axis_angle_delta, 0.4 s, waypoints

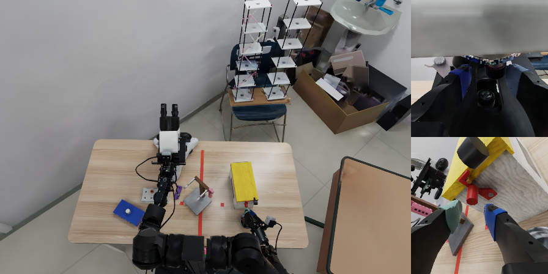R 226 -227 133, 93 31 -18, 9 -69 -72, 25. L 499 165 220, 100 0 -10, 0 -100 0, 37. Camera -104 -26 1325, 52 1 -85, 3 -100 1

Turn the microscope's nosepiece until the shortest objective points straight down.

right rotation: 0.83 0.53 -0.19 0.1; gripper: 2.6
left position: 0.0 0.5 0.0; rotation: 0.13 0.32 0.94 0.8; gripper: 3.6
